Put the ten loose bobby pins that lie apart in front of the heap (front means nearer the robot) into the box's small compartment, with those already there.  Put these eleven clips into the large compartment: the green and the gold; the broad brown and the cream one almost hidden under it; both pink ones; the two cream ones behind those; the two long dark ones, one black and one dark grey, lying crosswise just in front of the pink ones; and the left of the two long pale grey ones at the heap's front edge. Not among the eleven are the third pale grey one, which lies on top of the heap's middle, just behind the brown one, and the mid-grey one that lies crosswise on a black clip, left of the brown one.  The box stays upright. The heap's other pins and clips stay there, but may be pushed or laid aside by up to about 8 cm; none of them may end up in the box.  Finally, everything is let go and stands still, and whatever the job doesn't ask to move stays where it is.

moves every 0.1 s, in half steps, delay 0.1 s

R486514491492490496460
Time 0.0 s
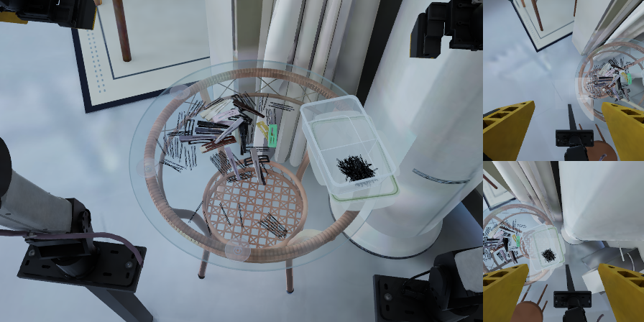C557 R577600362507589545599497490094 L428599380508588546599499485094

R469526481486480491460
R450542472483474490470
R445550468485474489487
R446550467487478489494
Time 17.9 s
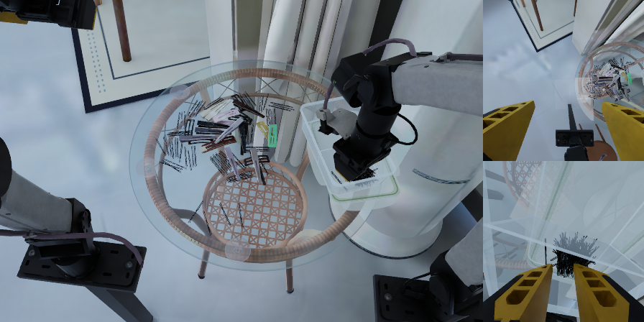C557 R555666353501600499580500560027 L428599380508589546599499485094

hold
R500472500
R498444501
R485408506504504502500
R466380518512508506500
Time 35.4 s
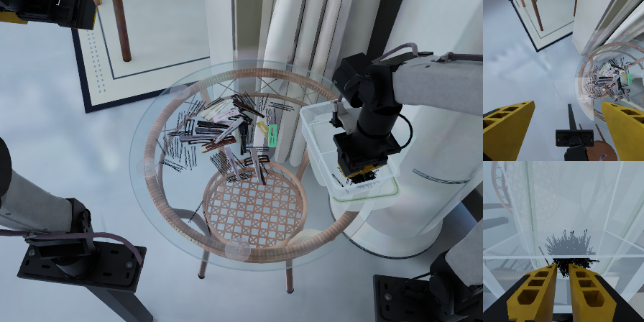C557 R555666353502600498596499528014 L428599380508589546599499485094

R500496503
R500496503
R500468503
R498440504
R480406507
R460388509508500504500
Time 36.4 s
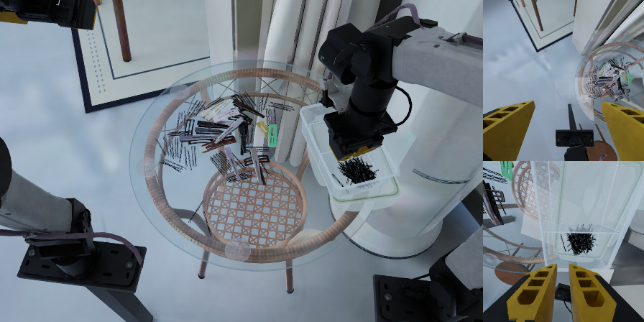C557 R546649351501600500595499532014 L428599380508589546599499485094

R414506471499506498508
R415510468496506498500
R416510470498508497500
R413510469499508498500
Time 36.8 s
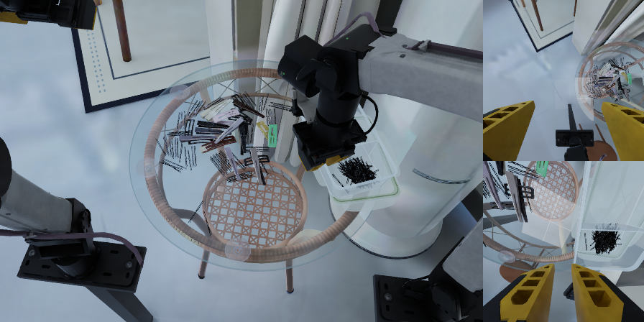C557 R533650346501600500594499534021 L428599380508589546599499485094

R413510469499508498500
R413510469499506498500
R412510470499506498500
R413510469499506498500
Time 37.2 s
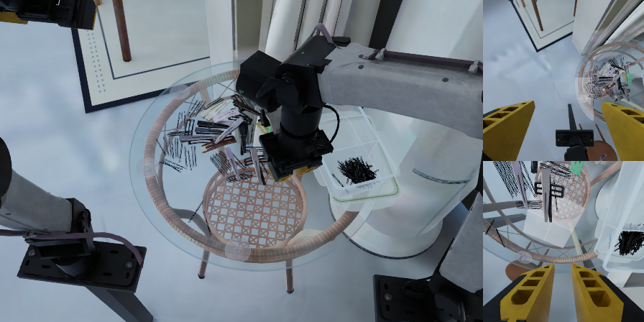C557 R519651341501600500594499535021 L428599380508589546599499485094

R415512465499506498500
R415512465499506498500
R417514464498506497500
R417516464498506497500
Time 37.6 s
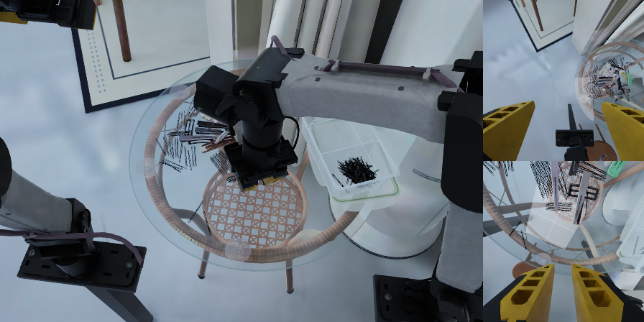C557 R505652337500600501594500535021 L428599380508589546599499485094

R416520463498504497500
R416520463
R424536464
R431554466
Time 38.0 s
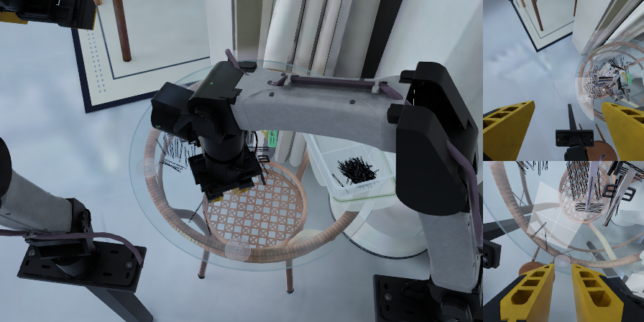C557 R491654333500600501593500536022 L428599380508589546599499485094

R442562468498504494500
R458566476
R475560483
R489552488
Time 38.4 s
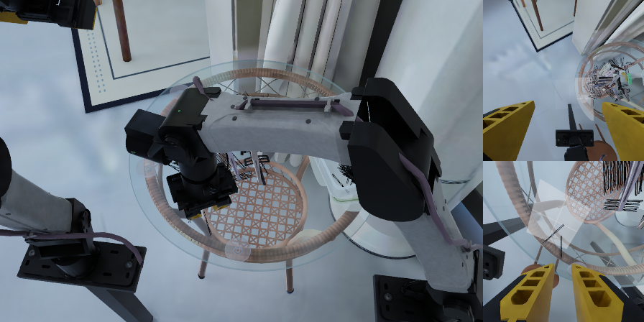C557 R483662330500600500593499536022 L428599380508589546599499485094

R502554486498502494500
R507556482496500491500
R511554482496500491500
R510548483496500491500
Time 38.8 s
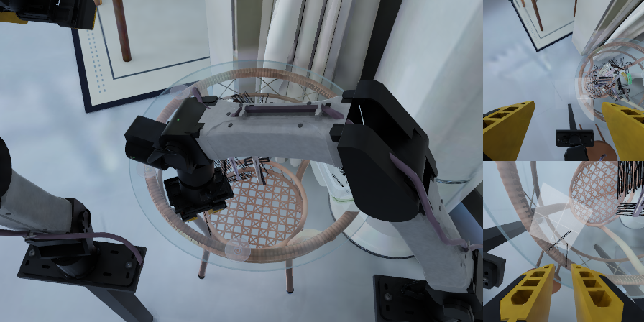C557 R481667330498600501594501535022 L428599380508589546599499485094

R510546483496500491500
R508544484496500491500
R510546483497500490500
R510544483497500490500
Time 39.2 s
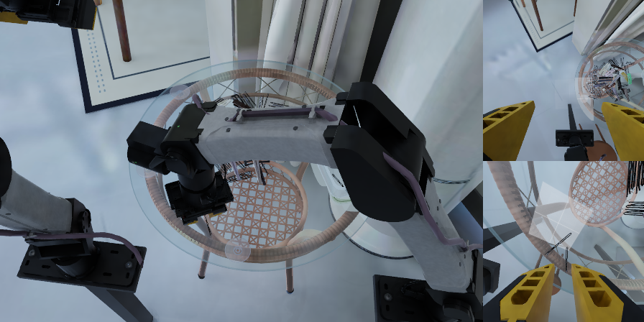C557 R481670330498600501594501535022 L428599380508589546599499485094

R510538483499500491500
R508532484497500492500
R508528484497500492500
R508526484497500492500
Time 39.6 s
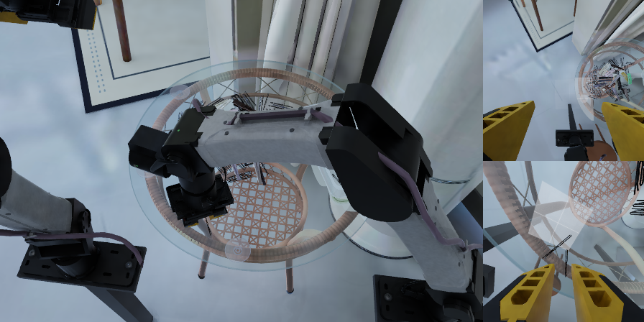C557 R481671330499600501594501535022 L428599380508589546599499485094

R508526484497500492500
R508526484497500492500
R508526484497500492500
R508526484497500492500
R507522485498500494500
R505514489
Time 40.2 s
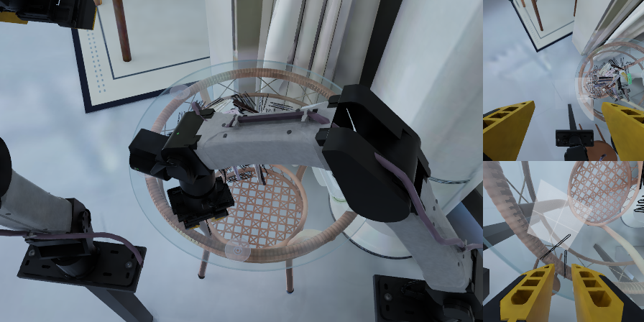C557 R482673329501600500594499535022 L428599380508589546599499485094

R501506494
R499504496
R502504496
R500504497500500497495
R502504496500500497495
R500504497500502497494
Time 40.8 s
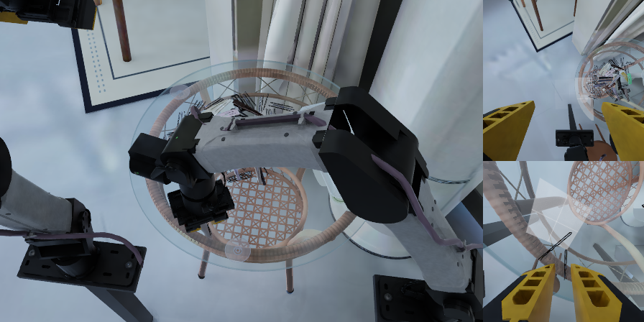C557 R482674328501600500593499535019 L428599380508589546599499485094

R502504499500502497494
R502504499500502497494
R502504499500500497495
R502504499500500497495
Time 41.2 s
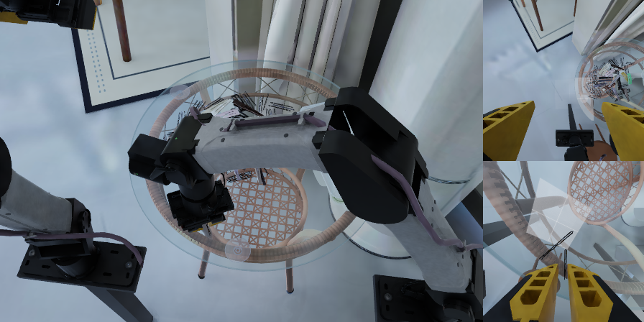C557 R482674328501600499594499535009 L428599380508589546599499485094

R503504500500500497495
R503504500
R503504500
R503504500
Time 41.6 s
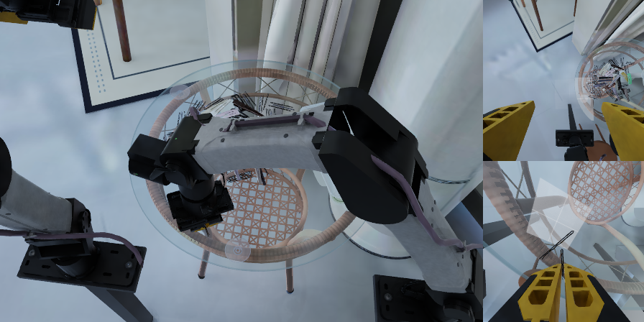C557 R482674328501600499594499535002 L428599380508589546599499485094

R503504500
R501484502
R500466503
R498444507
R492430513505500506500
R500432517503500508500
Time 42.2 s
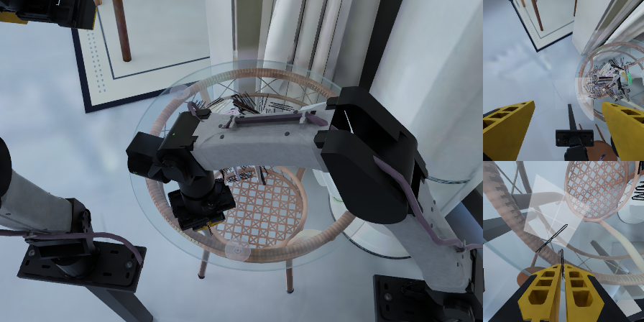C557 R484671327505600498593496535002 L428599380508589546599499485094

R505432521505500511500
R497436520507500512500
R494440519507500512500
R496450518505500511500
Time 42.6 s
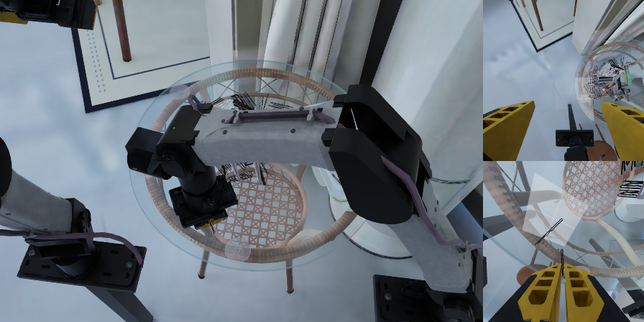C557 R485668327506600497593495535002 L428599380508589546599499485094

R494454519505500511500
R493456520505500511500
R493454520505500511500
R493454520505500511500
R491456519507500512500
R490456520507500512500
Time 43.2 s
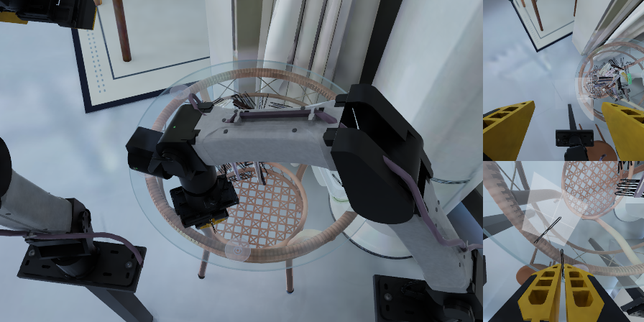C557 R486668327507600497593494535002 L428599380508589546599499485094

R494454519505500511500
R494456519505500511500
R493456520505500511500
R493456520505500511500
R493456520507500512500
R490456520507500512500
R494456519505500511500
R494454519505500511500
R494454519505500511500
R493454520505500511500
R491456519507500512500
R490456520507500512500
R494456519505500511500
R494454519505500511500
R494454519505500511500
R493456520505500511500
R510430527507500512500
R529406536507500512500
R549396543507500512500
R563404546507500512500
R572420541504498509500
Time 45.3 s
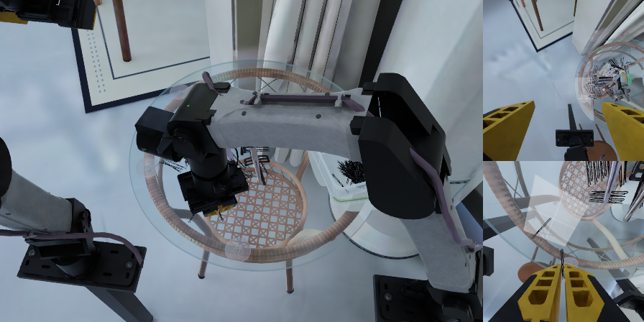C557 R490659330505600498594496534001 L428599380508589546599499485094

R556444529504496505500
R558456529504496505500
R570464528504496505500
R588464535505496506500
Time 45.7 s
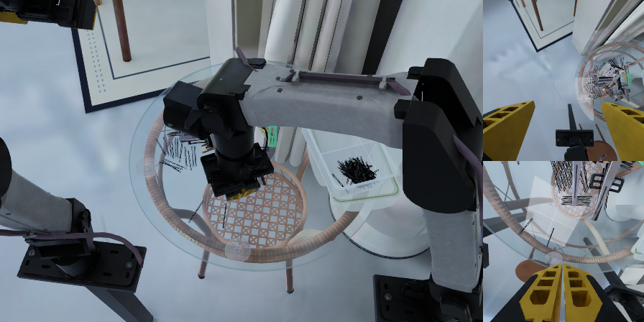C557 R500654334505600497594496534000 L428599380508589546599499485094

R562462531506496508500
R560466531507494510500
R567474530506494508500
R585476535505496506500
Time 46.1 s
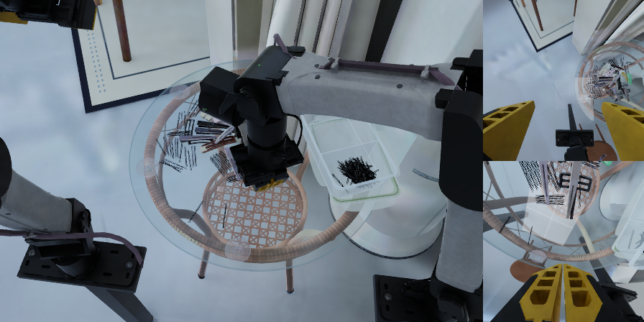C557 R512652337505600497594496534000 L428599380508589546599499485094

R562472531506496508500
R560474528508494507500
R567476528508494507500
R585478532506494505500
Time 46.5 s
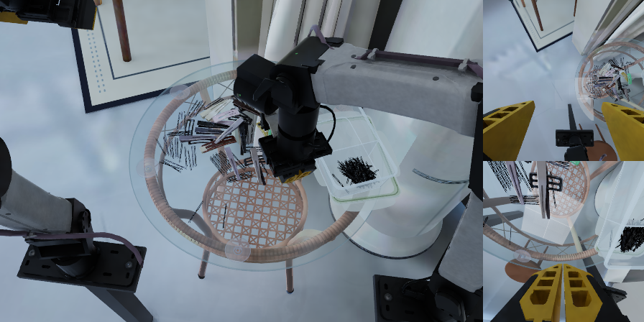C557 R523652341505600496594497533000 L428599380508589546599499485094

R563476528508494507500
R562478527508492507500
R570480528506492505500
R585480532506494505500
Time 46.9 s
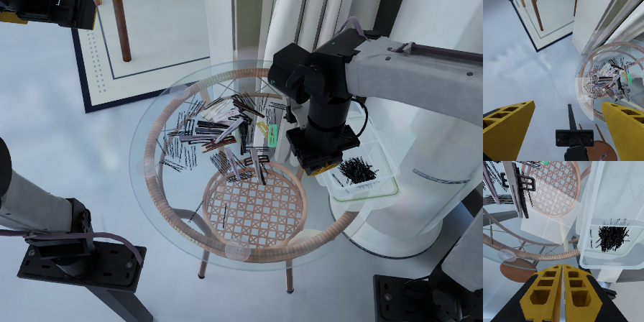C557 R534651345504600496594498533000 L428599380508589546599499485094

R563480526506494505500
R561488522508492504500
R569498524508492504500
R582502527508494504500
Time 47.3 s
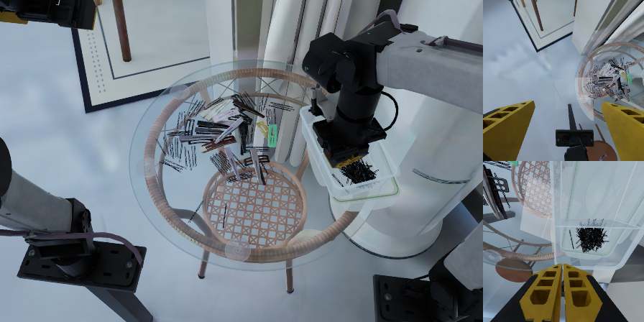C557 R545652348503600495595499532000 L428599380508589546599499485094

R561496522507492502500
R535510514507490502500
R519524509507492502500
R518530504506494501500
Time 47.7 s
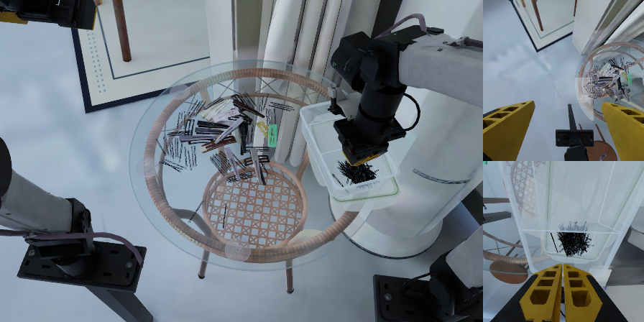C557 R553655351502600496594500534000 L428599380508589546599499485094

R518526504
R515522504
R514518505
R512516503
